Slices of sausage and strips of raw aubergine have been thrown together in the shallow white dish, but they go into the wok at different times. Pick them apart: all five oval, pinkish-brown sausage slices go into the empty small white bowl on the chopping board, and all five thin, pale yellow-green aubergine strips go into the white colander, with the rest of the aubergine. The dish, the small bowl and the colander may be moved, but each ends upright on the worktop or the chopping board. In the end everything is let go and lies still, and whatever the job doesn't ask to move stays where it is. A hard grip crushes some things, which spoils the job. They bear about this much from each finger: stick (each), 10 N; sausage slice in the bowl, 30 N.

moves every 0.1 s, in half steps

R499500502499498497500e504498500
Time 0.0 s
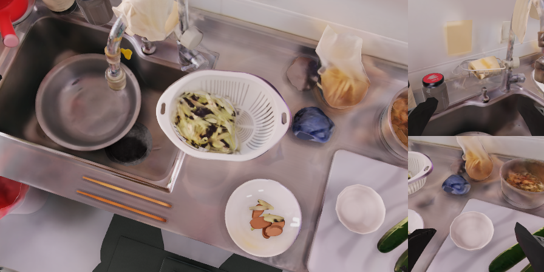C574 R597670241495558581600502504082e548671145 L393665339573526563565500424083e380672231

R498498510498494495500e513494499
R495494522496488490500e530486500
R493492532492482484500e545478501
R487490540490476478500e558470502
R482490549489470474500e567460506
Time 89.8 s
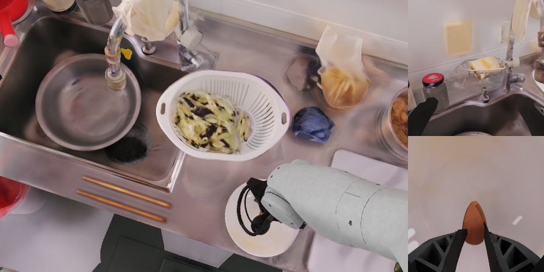C574 R539720269499600499425500566021e563584242 L393665339573526563565500424083e380672231

R570414503
R547450502
R517482505
hold
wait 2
R524496510502504501500e512502492
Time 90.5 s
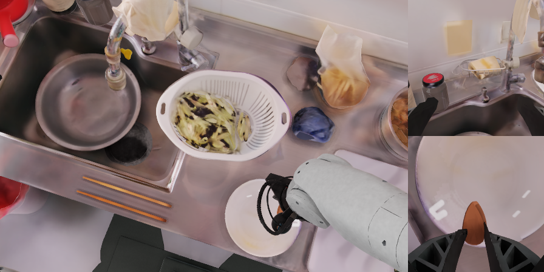C574 R547711270499600500425499566021e567578231 L393665339573526563565500424083e380672231

R586492532504508502500e541514469
R665490541506516500500e571528445
R716496512503522499500e582540428
R712506470497522497500e571542428
R649510460495516496500e547532450
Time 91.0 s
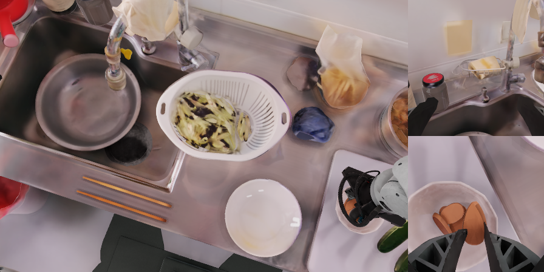C574 R588711270500600500434500575021e582585219 L393665339573526563565500424083e380672231

R563504479498508499500e517514479
R513500499
hold
hold
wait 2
R499510502
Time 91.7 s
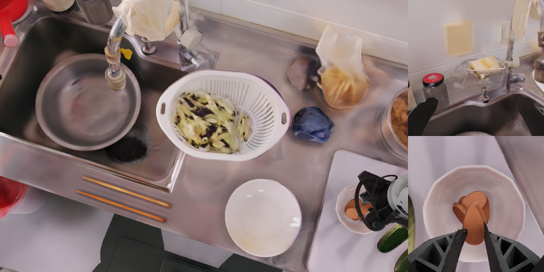C574 R593712269500600500435500576021e584587217 L393665339573526563565500424083e380672231

R501520503
R501524503
R501526503
R501526503
R499526502
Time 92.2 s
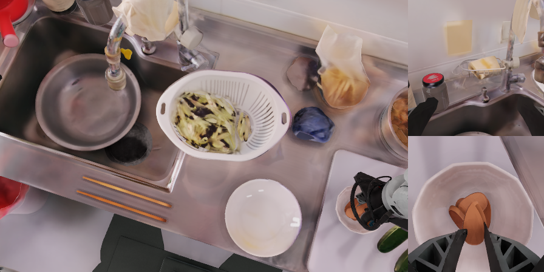C574 R593717269500600500435500576021e585590220 L393665339573526563565500424083e380672231

R499526502
R500526500
R500516500500500500514
R500506500500500500508
hold
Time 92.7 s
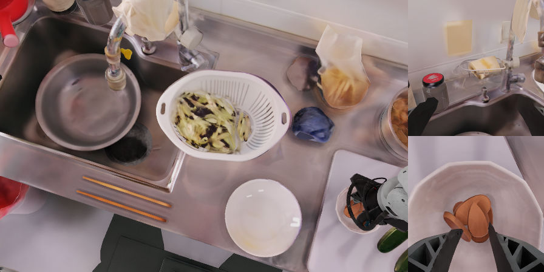C574 R593721269500600500435500576030e585592221 L393665339573526563565500424083e380672231

hold
hold
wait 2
R500484500
R500470500
R500444500
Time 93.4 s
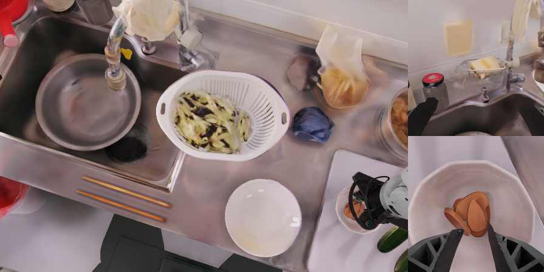C574 R593717270500600500435500576030e584590219 L393665339573526563565500424083e380672231

R501426498
R503404503501500498540
R504392502501500498540
R504430502501500498540
R504476502501500498520
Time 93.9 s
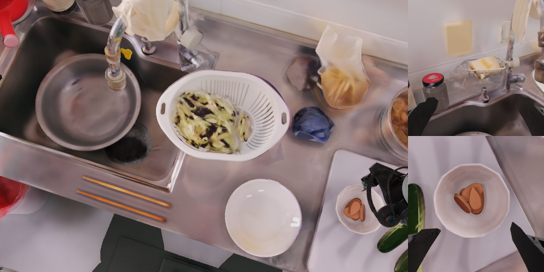C574 R593698270500600501435500576078e580580212 L393665339573526563565500424083e380672231

R500500494498500499508
R500500496
R500500496
hold
hold
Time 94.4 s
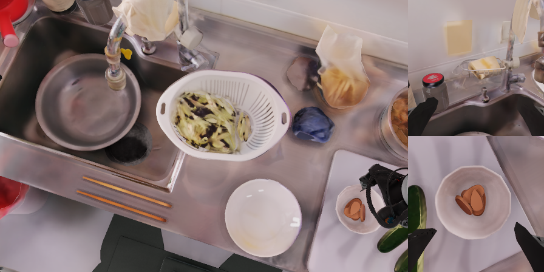C574 R593698270500600500435500576082e580580212 L393665339573526563565500424083e380672231

hold
hold
hold
hold
hold
